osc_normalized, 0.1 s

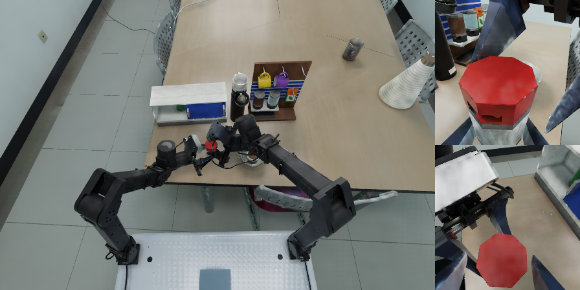R 344 -11 173, 30 75 -59, 93 -37 1, 63. L 347 1 121, 37 -90 -22, -93 -38 0, 44. Camera -88 -31 921, 50 0 -87, -3 -100 -2

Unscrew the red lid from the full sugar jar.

[-0.001, 0.003, -0.006, 0.000, 0.000, 0.000, -0.45, 0.000, 0.000, 0.000, 0.000, 0.000, 0.000, 0.26]
